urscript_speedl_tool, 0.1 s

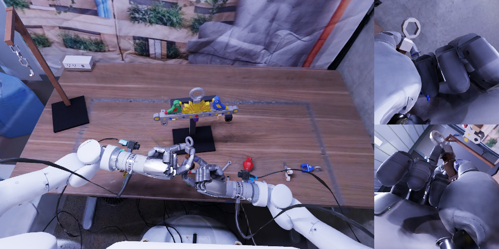R 7 675 348, -52 -33 79, 71 33 62, 15, tips -46 -153 236, -44 -175 237, -19 -135 143, 4 -133 146, 21 -137 140. L 7 641 367, 69 -22 69, 62 -30 -72, 15, tips -77 154 214, -78 180 216, -35 141 113, -14 141 110, 7 145 107. Camera 881, 0 81 58, 100 0 0

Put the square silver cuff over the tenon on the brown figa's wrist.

speedl(in_tool([0.000, 0.000, 0.000, 0.00, 0.00, 0.00]), a=5) # right
rq_move(255) # right
set_thumb([0.000, 0.000, 0.000]) # right
set_index([0.000, 0.000, 0.000]) # right
set_middle([0.000, 0.000, 0.000]) # right
set_ring([0.000, 0.000, 0.000]) # right
set_little([0.000, 0.000, 0.000]) # right
speedl(in_tool([-0.019, 0.004, -0.018, 0.00, 0.00, 0.00]), a=5) # left
rq_move(255) # left
set_thumb([0.000, 0.000, 0.000]) # left
set_index([0.000, 0.000, 0.000]) # left
set_middle([0.000, 0.000, 0.000]) # left
set_ring([0.000, 0.000, 0.000]) # left
set_little([0.000, 0.000, 0.000]) # left
